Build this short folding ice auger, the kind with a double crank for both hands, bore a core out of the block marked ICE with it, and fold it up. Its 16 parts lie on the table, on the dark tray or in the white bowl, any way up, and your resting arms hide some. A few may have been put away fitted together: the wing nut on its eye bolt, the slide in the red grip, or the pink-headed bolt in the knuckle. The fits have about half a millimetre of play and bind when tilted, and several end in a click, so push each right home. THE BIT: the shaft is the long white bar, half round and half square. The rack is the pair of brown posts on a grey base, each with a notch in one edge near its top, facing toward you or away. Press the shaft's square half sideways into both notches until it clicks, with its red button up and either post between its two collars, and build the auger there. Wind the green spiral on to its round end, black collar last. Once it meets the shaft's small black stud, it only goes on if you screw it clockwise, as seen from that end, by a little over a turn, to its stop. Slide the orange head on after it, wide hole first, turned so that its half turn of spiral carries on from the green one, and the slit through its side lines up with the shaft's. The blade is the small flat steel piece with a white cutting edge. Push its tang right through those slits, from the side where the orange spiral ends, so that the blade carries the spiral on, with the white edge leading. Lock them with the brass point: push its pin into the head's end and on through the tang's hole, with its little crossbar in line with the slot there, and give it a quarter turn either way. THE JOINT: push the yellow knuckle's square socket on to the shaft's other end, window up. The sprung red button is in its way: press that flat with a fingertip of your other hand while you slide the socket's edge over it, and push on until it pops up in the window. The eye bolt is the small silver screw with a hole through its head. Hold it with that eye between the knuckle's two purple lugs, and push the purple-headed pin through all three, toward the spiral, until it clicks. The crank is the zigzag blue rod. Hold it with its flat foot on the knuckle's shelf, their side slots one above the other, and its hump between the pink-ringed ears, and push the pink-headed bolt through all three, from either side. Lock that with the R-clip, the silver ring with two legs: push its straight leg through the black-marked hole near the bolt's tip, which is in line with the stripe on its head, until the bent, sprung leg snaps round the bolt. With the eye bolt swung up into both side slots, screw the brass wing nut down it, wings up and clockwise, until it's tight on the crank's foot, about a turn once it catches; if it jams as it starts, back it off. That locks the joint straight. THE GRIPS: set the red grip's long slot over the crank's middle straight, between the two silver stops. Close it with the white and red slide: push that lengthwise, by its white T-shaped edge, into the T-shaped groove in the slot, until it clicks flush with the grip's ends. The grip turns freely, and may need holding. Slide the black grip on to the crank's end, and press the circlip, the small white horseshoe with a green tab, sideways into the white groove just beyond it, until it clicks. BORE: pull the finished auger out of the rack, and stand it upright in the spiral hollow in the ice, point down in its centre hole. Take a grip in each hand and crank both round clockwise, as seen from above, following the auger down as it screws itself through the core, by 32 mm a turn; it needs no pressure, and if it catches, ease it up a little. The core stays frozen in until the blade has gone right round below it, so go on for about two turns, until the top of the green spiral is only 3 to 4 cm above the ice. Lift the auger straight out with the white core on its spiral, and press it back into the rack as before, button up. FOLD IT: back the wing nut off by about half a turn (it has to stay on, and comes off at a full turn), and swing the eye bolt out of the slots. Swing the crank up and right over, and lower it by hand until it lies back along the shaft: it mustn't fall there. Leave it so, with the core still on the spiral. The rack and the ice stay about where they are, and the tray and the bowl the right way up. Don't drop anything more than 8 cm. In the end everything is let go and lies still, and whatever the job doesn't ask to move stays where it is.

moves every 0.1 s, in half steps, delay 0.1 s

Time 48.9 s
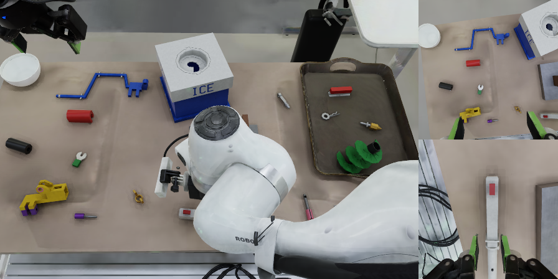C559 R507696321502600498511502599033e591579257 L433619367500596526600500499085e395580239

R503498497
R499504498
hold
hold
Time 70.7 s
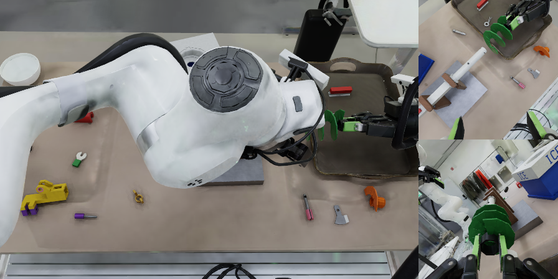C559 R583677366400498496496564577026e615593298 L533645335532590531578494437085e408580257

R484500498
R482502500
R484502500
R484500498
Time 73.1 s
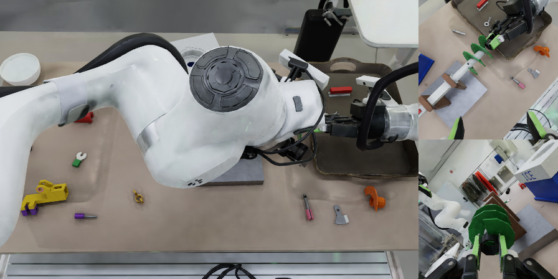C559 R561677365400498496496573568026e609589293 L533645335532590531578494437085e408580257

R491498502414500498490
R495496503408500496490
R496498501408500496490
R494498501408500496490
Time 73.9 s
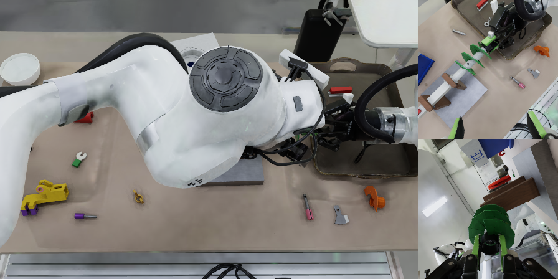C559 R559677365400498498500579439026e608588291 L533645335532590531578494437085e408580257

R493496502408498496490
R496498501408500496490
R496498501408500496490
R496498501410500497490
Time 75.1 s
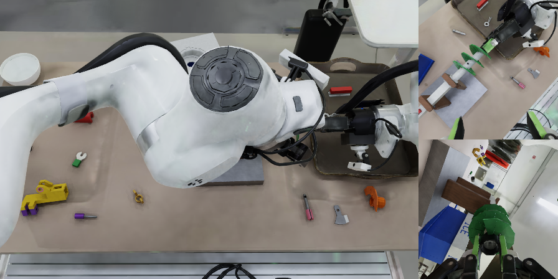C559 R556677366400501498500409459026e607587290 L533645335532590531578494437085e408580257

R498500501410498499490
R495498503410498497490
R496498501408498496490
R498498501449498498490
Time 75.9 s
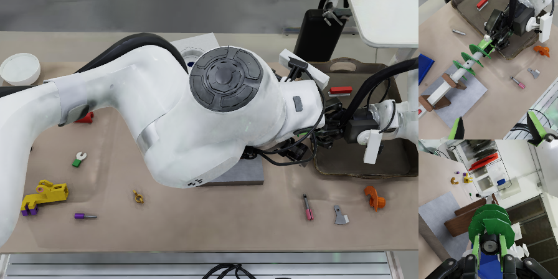C559 R555677366400501496498409541026e606588290 L533645335532590531578494437085e408580257

hold
R500498500500500500514
R500498500500500502506
R502500500500500502512
R502502500500500500505
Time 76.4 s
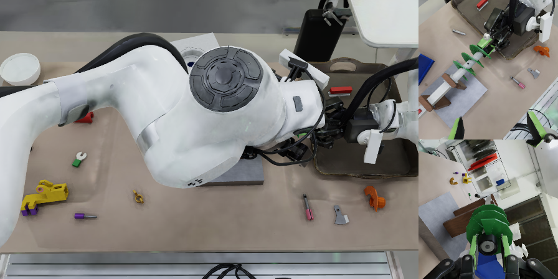C559 R555677366400500497499409541033e606588291 L533645335532590531578494437085e408580257

R506502499500498498505
R513500499
R513502499
R507502498545500503500
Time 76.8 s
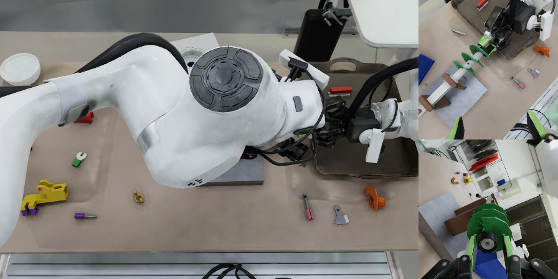C559 R557677366400501496498409541038e607588291 L533645335532590531578494437085e408580257

R500502498590500503500
R499504498600500504500
R500502498600500504500
R500502498600500504500
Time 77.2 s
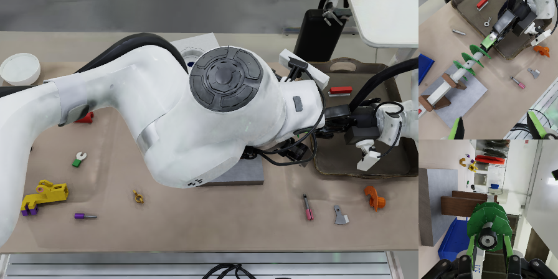C559 R557677366400500496501405469038e607588291 L533645335532590531578494437085e408580257

R501504496600500504500
R499504496600500504500
R499504498602500504500
R499502498602500504500
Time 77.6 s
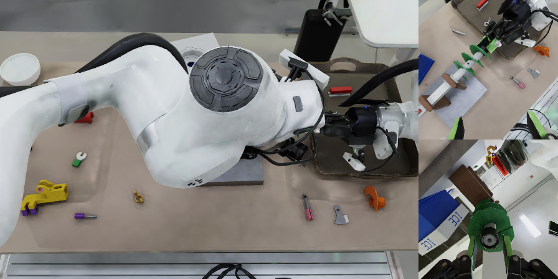C559 R557677366400501496503454411038e607588290 L533645335532590531578494437085e408580257

R500502498602500504500
R500502498602500504500
R499504498602500504500
R499504498602500504500
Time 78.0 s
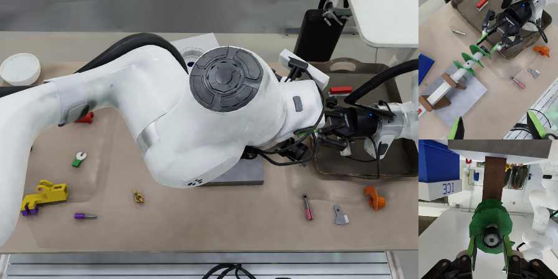C559 R557676366400501496504530405038e608588290 L533645335532590531578494437085e408580257

R500504498602500504500
R500504498604500504500
R500504500604500504500
R498504500604500504500
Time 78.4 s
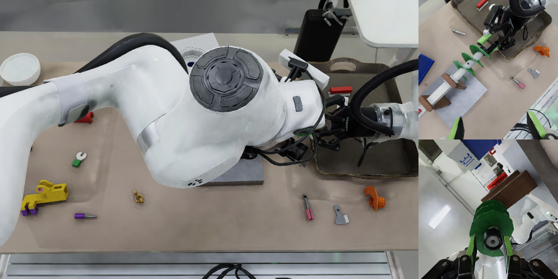C559 R557676366400501496502589454038e608588290 L533645335532590531578494437085e408580257

R500502500604500504500
R500502498604500504500
R500502498604498504500
R497502497559500504500
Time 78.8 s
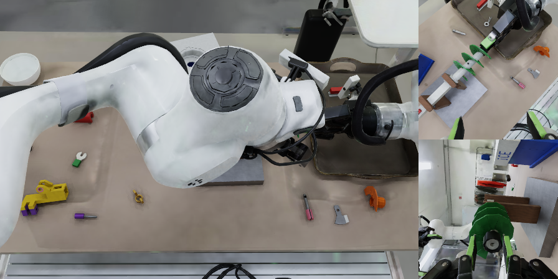C559 R557676366400501497500598520038e608588291 L533645335532590531578494437085e408580257

R493502496516500504500
R494502499
hold
hold
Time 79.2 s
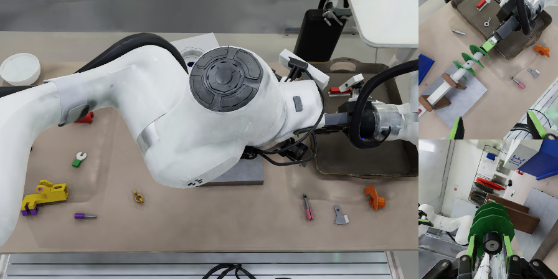C559 R556677365400499497498593536038e608588291 L533645335532590531578494437085e408580257

hold
hold
R500500500500502500461
R500500500500500500461
R500500500500500500464
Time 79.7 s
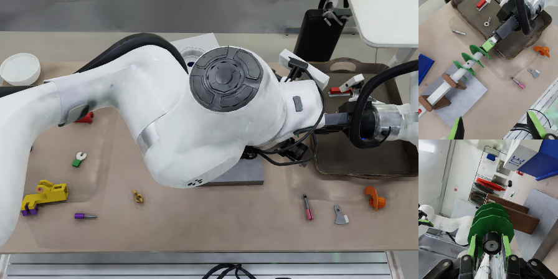C559 R556677366400499497498593536031e608588291 L533645335532590531578494437085e408580257

R500500500500500500473
R500500500500500500474
R500500500500500500474
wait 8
R498502500464500497490
R498504501427500497490
R495502503417500496490
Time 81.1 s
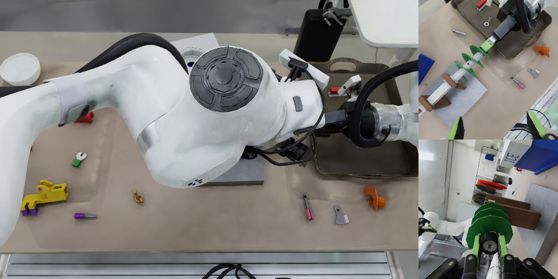C559 R556677366400499497499600509026e608588291 L533645335532590531578494437085e408580257

R493502502415500496490
R493502502413500495490
R494500501413500495490
R494500501415500496490
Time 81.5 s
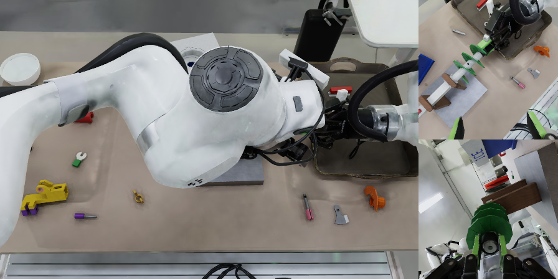C559 R555677366400500497501588452026e608588291 L533645335532590531578494437085e408580257

R494500499415500496490
R494500499414500498490
R494498499412500497490
R494498501415500496490
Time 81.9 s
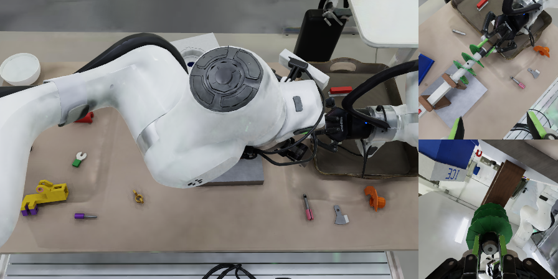C559 R554678366400500497503531405026e607588291 L533645335532590531578494437085e408580257

R494496501415500496490
R496496501413500495490
R498496500415500496490
R496496499415500496490
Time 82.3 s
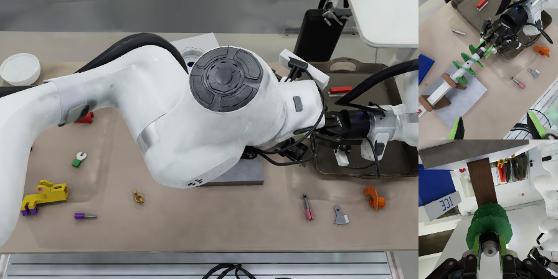C559 R553678365400500496504473404026e607588290 L533645335532590531578494437085e408580257

R496496501412500497490
R496496501414500498490
R498496501414502498490
R495496503414502498490
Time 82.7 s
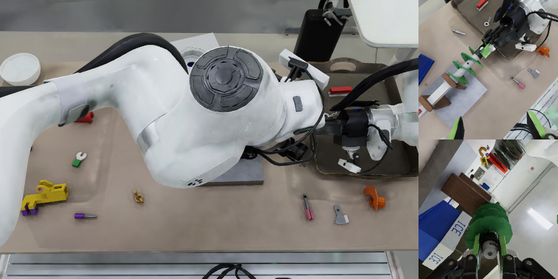C559 R553678365400500496502419441026e607587290 L533645335532590531578494437085e408580257

R495496503414500498490
R495496503413500495490
R497496503415500496490
R497498503453500499490
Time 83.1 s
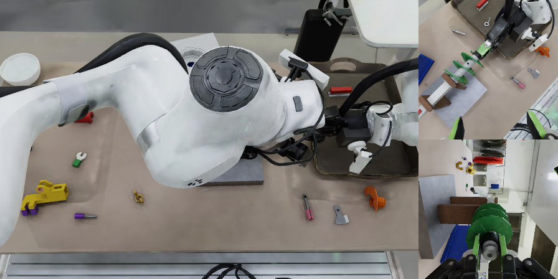C559 R552677365400500496500400504026e607587290 L533645335532590531578494437085e408580257

R497500503490500500490
R497500503
R497500503
R497500503
R497500503
R497500503
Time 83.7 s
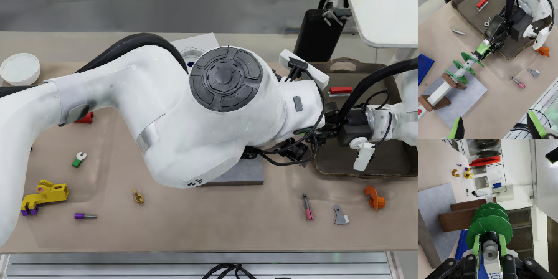C559 R552677365400500496500401516026e606587290 L533645335532590531578494437085e408580257

R497500503
R497500503
R497500503
R497500503
R497500503
R497500503
R497500503500500500514
R498500501500500500507
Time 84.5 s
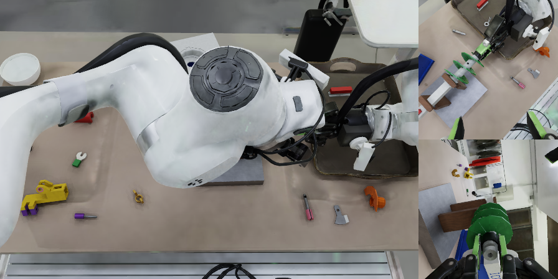C559 R552677365400500496500401517026e606587290 L533645335532590531578494437085e408580257

R498500500500500500513
R500502498500500500506
R505500497500500500505
R503500497
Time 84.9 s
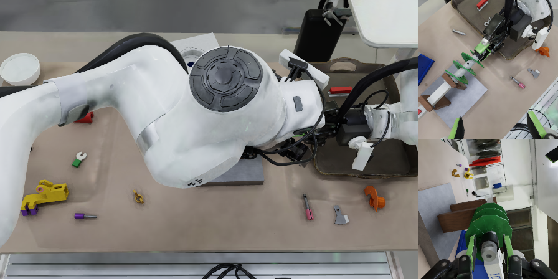C559 R551677365400500496500401517039e606587290 L533645335532590531578494437085e408580257

R503500497
R503500497
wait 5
R531500501
R559500502
R575502495510500492500
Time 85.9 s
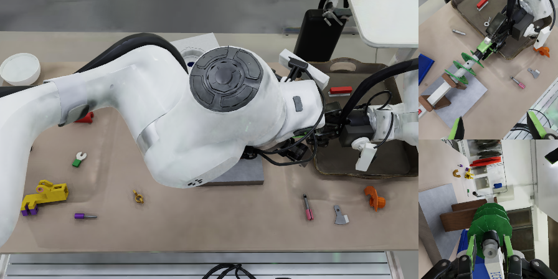C559 R555677365400500496499401517039e607587290 L533645335532590531578494437085e408580257

R565510487520498484500
R552516473531494473500
R554520466541492465500
R557522458544490461500
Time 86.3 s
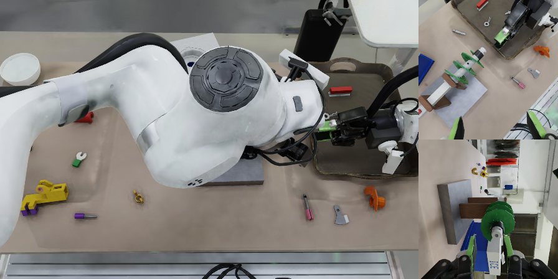C559 R569680361401516494485401497039e610585284 L533645335532590531578494437085e408580257

R555522458542488461500
R555524460540484462500
R554524462540480462500
R556524462540476462500
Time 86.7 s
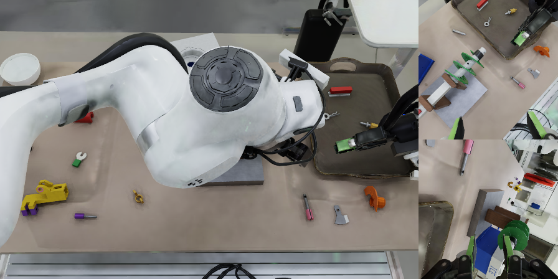C559 R582684353411545494460416463039e609580268 L533645335532590531578494437085e408580257

R557524460538476464500
R557522460536472463500
R559524461534470463500
R558522463530468462500
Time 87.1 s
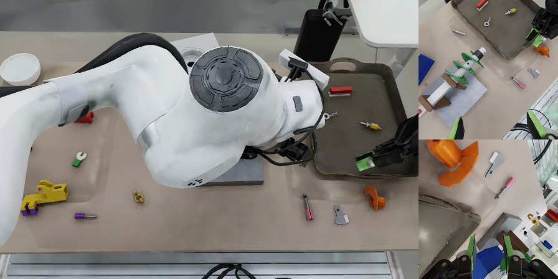C559 R596689344431572493452447430039e606579251 L533645335532590531578494437085e408580257

R557522460530466462500
R558522463526464461500
R557522460523462462500
R558522463521460464500
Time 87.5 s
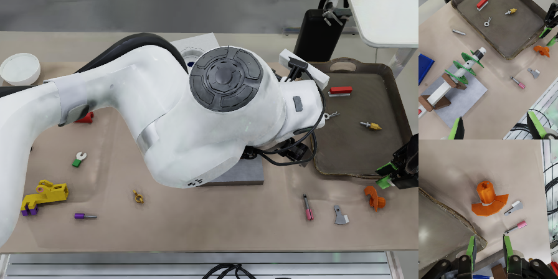C559 R607693336452588494462473412039e603580239 L533645335532590531578494437085e408580257

R560522463519460463500
R534512477510478478500
R508504494501496494500
R499500506
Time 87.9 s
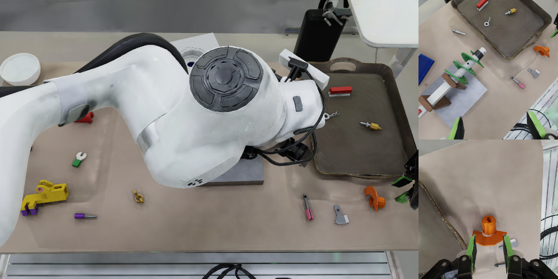C559 R616697330472596495478488403039e600583229 L533645335532590531578494437085e408580257

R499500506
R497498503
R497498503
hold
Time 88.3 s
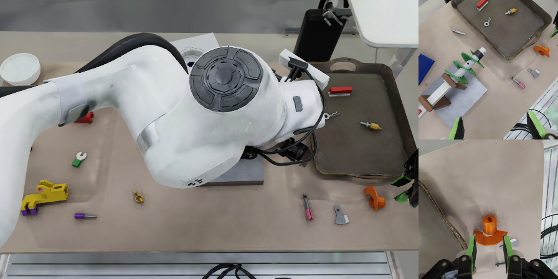C559 R616697331471596494478488403039e600582231 L533645335532590531578494437085e408580257

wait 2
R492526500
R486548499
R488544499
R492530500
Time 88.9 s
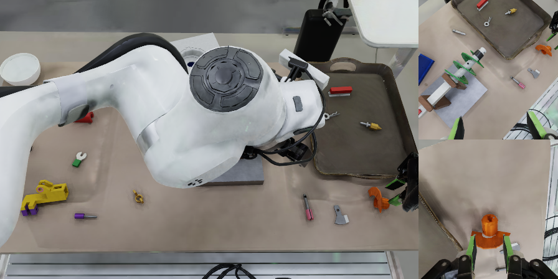C559 R614702330471596494478487403039e601582233 L533645335532590531578494437085e408580257

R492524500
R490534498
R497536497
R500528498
